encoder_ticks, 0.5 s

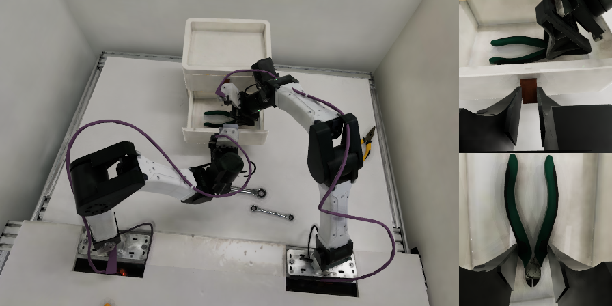R joints 23 123 100 -41 -35 -65, 425 -24 110, 8 67 -74, 98 8 17, 40. L joints -63 105 47 38 -62 -18, 316 8 139, 99 1 -17, 1 -100 0, 18. Camera -123 -25 896, 46 2 -89, 8 -100 2
2310,3450,3186,1583,1649,1311,40,1334,3244,2581,2475,1345,1845,18

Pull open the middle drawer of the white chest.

2311,3443,3169,1600,1650,1312,62,1334,3244,2581,2475,1345,1846,0
